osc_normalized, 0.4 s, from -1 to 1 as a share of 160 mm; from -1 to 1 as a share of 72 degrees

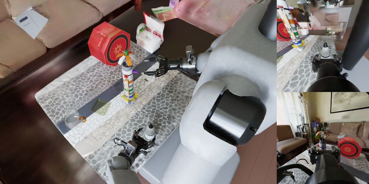R 388 -60 332, 84 47 -26, 49 -87 -1, 84. L 219 105 62, 6 -88 -47, -100 -6 0, 79. Camera 28 449 992, 36 -46 -82, -79 -62 0

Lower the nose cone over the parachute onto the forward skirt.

[0.000, 0.000, 0.000, 0.000, 0.000, 0.000, -0.90, 0.003, -0.072, -0.035, 0.000, 0.000, 0.000, -0.82]
